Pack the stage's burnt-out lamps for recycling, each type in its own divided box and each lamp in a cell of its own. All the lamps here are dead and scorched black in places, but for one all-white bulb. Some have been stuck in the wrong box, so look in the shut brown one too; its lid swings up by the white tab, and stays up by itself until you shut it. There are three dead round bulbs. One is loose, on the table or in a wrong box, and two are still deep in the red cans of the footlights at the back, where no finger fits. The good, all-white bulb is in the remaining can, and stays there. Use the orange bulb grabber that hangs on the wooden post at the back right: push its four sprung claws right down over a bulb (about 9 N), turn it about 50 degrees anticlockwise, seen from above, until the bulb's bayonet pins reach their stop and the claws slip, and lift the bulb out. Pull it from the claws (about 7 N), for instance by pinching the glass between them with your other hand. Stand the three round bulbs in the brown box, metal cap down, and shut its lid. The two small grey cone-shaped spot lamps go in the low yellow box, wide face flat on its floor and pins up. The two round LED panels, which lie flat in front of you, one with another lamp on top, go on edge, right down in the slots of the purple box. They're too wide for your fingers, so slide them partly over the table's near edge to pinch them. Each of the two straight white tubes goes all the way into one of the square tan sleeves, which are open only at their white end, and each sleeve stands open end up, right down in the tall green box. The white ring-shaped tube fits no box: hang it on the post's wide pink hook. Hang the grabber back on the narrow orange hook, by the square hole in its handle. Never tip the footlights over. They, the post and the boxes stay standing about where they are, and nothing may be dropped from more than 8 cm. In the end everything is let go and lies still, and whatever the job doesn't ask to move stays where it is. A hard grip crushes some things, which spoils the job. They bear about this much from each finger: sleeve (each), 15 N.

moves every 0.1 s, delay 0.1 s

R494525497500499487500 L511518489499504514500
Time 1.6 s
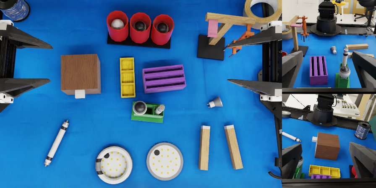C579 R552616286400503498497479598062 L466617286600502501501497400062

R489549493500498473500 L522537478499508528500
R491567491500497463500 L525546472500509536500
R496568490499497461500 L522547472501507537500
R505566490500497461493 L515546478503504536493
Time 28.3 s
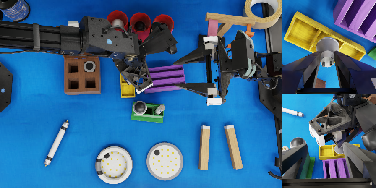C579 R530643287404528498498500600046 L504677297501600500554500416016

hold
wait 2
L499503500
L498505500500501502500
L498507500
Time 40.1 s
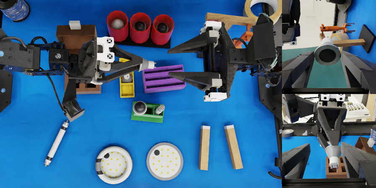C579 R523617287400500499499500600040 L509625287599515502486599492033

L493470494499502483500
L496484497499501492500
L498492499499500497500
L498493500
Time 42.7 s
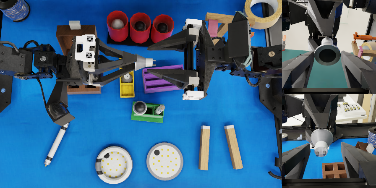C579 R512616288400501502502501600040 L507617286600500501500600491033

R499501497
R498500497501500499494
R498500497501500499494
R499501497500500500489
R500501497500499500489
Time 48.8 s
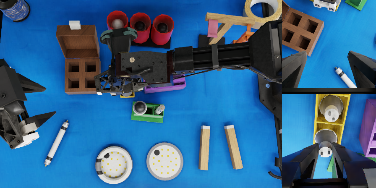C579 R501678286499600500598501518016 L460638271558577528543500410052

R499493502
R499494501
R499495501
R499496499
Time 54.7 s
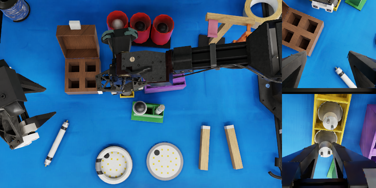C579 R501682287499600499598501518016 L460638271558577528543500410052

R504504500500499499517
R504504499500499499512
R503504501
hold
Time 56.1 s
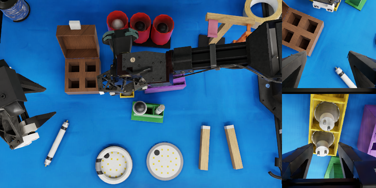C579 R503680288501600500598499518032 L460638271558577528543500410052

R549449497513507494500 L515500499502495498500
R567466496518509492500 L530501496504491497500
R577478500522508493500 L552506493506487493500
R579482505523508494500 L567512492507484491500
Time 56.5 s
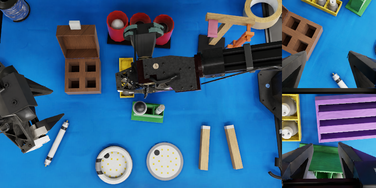C579 R524667288511597519599487506032 L469640269557574536551502414052

R579482513524507497500 L574521493507484490500
R578484518525506499500 L575528494507485489500
R576485524527505502500 L567533497506488490500
R576487527527504503500 L559534498505491491500
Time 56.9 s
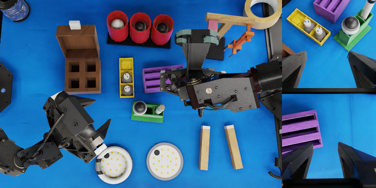C579 R551662294515588546599486493032 L493650266557564552566502425052

R569489529526502505500 L544528501504493493500
R563491530524500506500 L534522502503495494500
R548494527520499506500 L519509502501497495500
R537496522516499505500 L509500502500499497500
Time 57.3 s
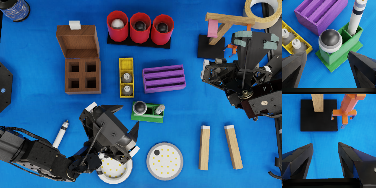C579 R573658304509573568599498489032 L506661266557558558571501429052

R521498514510499502500 L504493502
R510500507505499500500 L503493503
R503500503 L502493503
R502501501 L502493503
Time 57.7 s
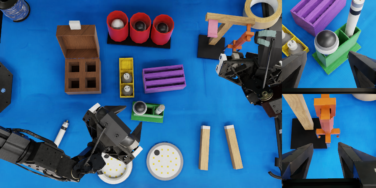C579 R578657307507569572599502490032 L506661266557558558571501429052

L501493503
L501493501
L501495501
L501495500
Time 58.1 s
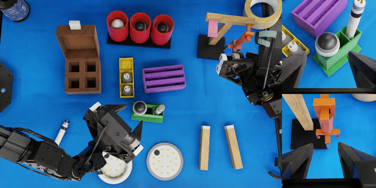C579 R578657307507568573599501490032 L507661267557558558571501430052

L500496500
L500498500
hold
hold
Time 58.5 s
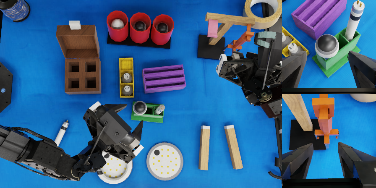C579 R578658307507567574599501489032 L507660267558557558571500430052

hold
L502505505501499500500
L503511509501498501500
L506515511
L506518510
L506519508
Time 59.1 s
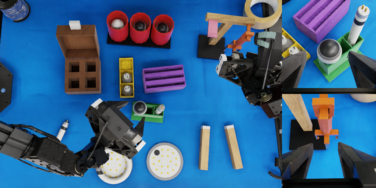C579 R578658307507567574599501489032 L509662270557557559572500431052

L504516505
L504514504
L504513503
L505513502
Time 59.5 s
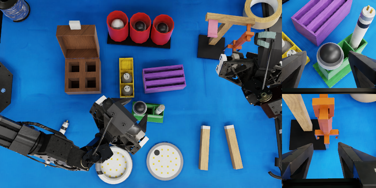C579 R578658307507567574599501489032 L510664272557557559572500431052

L505513502
L504510501500501501500
L503508499500502500500
L502507499
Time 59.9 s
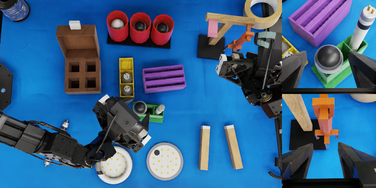C579 R578658307507567574599501489032 L512666272558557558572498430052

L500507499
L499508500501500502494
L498508500501500502494
L499508499501500502489
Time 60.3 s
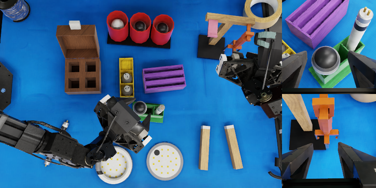C579 R578658307507567574599501489032 L512666272558557558571499430046

L499506500500500501489
L499504500500500501489
L499502500500500500489
L499502500500500500489
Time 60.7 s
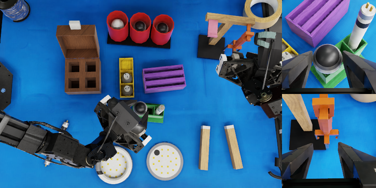C579 R578658307507567574599501489032 L512667272558557558571499430036

L499501500500500500494
L499501500500500501494
L499501500500500501494
L499501500500500500504
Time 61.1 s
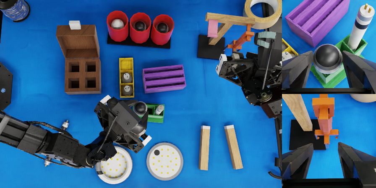C579 R578658307507567574599501489032 L512667272558557558571499430036

hold
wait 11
L501495500
L502489500499500499500
L501485499
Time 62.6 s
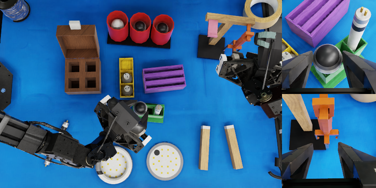C579 R578658307507567574599501489032 L512667272558557558571499430036

L501479500
L503470500
L505462499499500496500
L501450504499499496500
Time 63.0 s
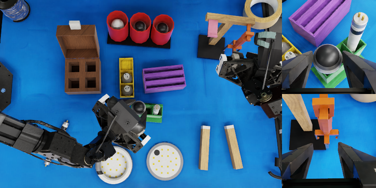C579 R578658307507567574599501489032 L511663272557558558571501430036

L497441508500499498500
L481456528500496496500
L466476546500494494500
L453496557501493495500
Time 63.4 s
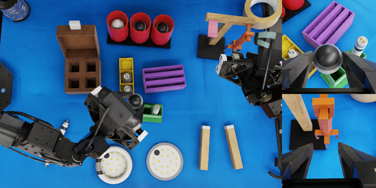C579 R578658307507567574599501489032 L504652279556557560573500432036

L448504557501494496500
L444509552501495497500
L442513548501496497500
L451520537502497501500
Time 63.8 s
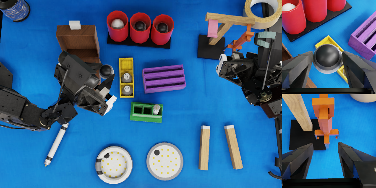C579 R578658307507567574599501489032 L484656298553555565578497438036

L462527527503498504500
L481525513502499503500
L495520504500500500500
L503511501500501498500
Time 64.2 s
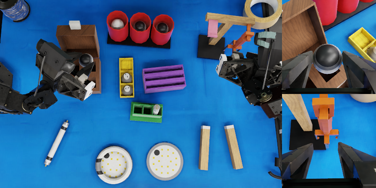C579 R578658307507567574599501489032 L475664304551555566580499440036

L505504500500501497500
L503501501
L501501502
L501501502
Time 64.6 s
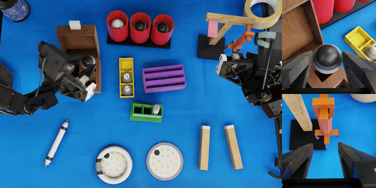C579 R578658307507567574599501489032 L476665303553554565579496439036

L501501502
L500501502
L501499502
hold
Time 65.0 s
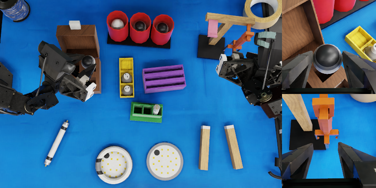C579 R578658307507567574599501489032 L476665303553554566579496439036

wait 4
L501499500
L502500501
L502499501
hold
L502499499
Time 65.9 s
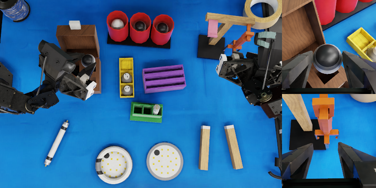C579 R578658307507567574599501489032 L476665304552554566580497440036

L502499499
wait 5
L499504500501500501500
L498508501501500503500
L498509501501500503500
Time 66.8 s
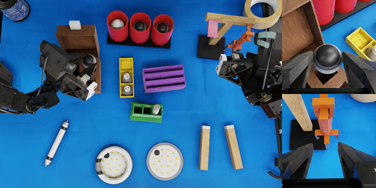C579 R578658307507567574599501489032 L476666304552554566579499439036

L498507500
L498506500501500502500
L498508500501499503500
L497509501501499503500
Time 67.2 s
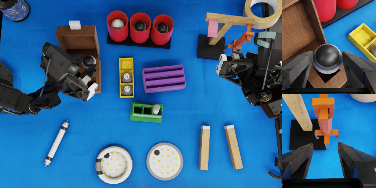C579 R578658307507567574599501489032 L476669304550555567579502439036

L497508500501500503500
L498505500
L498503500
L499502500
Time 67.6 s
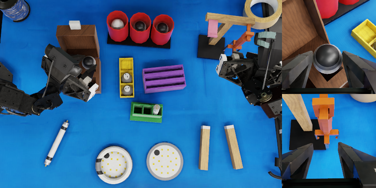C579 R578658307507567574599501489032 L476670304549556567579504439036

L498501500
hold
hold
hold
hold
L498501500
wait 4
L500504500500500499500
L500507499499500498500
L500509499499500497500
L500507499
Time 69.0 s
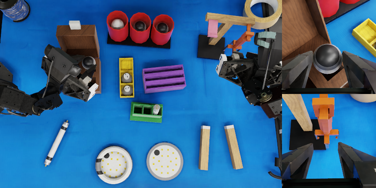C579 R578658307507567574599501489032 L475672305550555567580501440036

L501508498500502499500
L501509498500502498500
L501509498
L500506498
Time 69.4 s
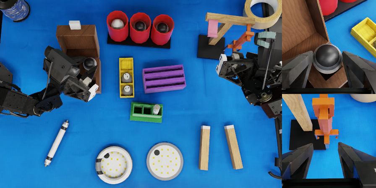C579 R578658307507567574599501489032 L476674304552554567580498440036

L500503498
L500502499500500500514
L500501499500500500513
L500501499500501500509
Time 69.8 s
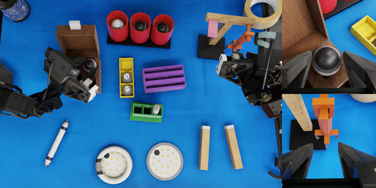C579 R578658307507567574599501489032 L476675304552554567579499439047

hold
hold
hold
hold
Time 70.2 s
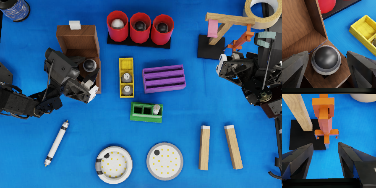C579 R578658307507567574599501489032 L476675304552554566579499439047

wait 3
R503501505500501499500 L494487495
R504502509500502499500 L489474489500500501500
R507504512501503499500 L487463484500500501500
R506503510 L490472487
R506505514 L486473490498502508500
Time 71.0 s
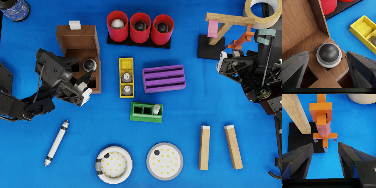C579 R579658310509567574599500488032 L472666300551554566579501438047

R507508519500501499500 L482470490497504515500
R506506517 L489475492496503510500
R503505515 L491478488494505509506
R501505514500499499500 L489478485492509512506
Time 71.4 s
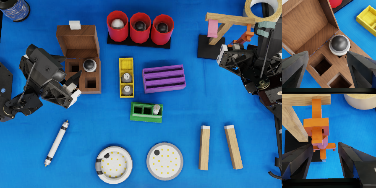C579 R580660314509567574599501487032 L465660298544564563574513434050

R499505511500498500500 L488475480490513512506
R497504507500497500500 L489475477489515511500
R497502503 L490476475489517509500
R499501502 L491476473489518507500
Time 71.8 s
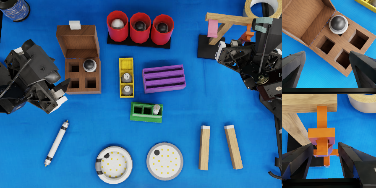C579 R579661317507567574599502490032 L459652291542579545555517418055

R502501502 L492475472489519505500
R502501502 L492474472489520504500
R502501502 L493475473490520501505
R501501502 L495477476491518499505
